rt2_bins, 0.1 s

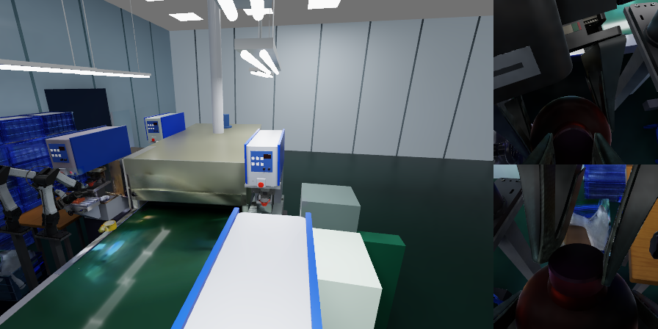R 201 4 259, -21 84 -50, 98 21 -6, 69. L 201 26 301, -11 -78 -62, -99 13 2, 27. Camera -1129 -1723 1119, 93 19 -31, 20 -98 0

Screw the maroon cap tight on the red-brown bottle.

0 128 128 128 128 128 128 112 128 128 129 128 127 129 198
